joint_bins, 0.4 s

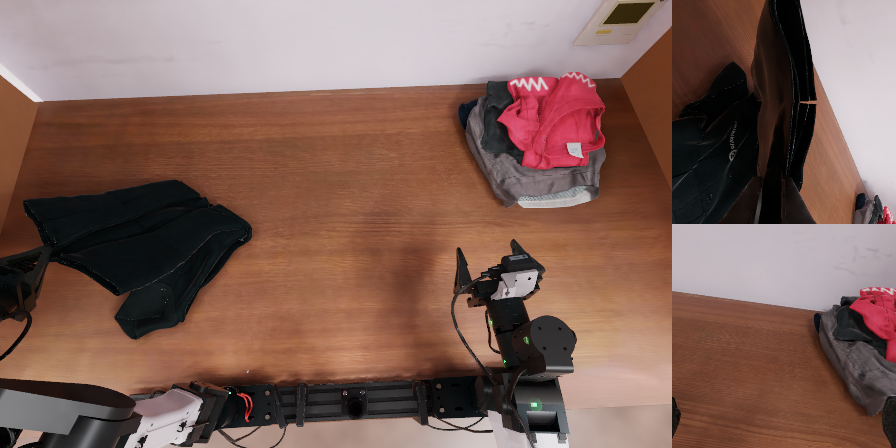R joints -4 2 1 -6 -7 -8, 243 -244 179, 99 6 -13, 8 -99 12, 91. L joints 67 91 72 -54 58 1, 252 496 232, 84 -17 -51, 39 -45 80, 9. Camera 71 28 797, 35 -1 -94, -4 -100 0

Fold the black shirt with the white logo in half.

128 128 128 128 128 128 255 148 161 138 105 135 175 0
